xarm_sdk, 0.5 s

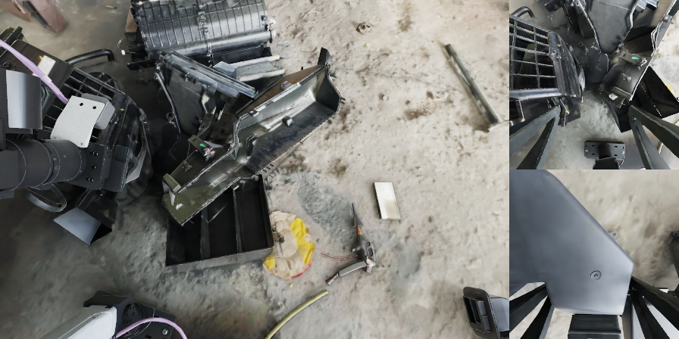R 199 -581 54, 20 10 -97, 34 -94 -3, 89. L 271 302 312, 48 3 -88, 2 -100 -2, 90. Camera 144 2 743, 38 10 -92, 28 -96 1
right.set_servo_cartesian([198.9, -581.3, 53.7, -178.4, -13.0, 19.8])
right.set_gripper_position(840)
left.set_servo_cartesian([270.7, 302.0, 311.7, -178.8, -28.9, 0.8])
left.set_gripper_position(850)

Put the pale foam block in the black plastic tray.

right.set_servo_cartesian([222.5, -547.1, 145.8, -181.4, -24.5, 21.1])
right.set_gripper_position(848)
